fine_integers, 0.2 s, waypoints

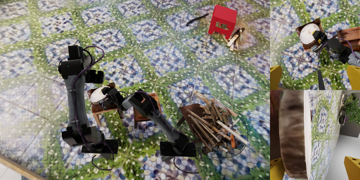R 394 260 365, 56 69 -47, 29 37 88, 82. L 276 270 748, 47 -1 -88, -3 -100 0, 93. Camera -183 43 1398, 52 -1 -85, 3 -100 3
39375,25970,36524,8025,22922,13793,8206,27596,26970,74842,30430,-496,7658,9300

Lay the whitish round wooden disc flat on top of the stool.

37494,23635,30499,8600,24499,11787,8209,27592,26962,74852,30425,-497,7661,9300
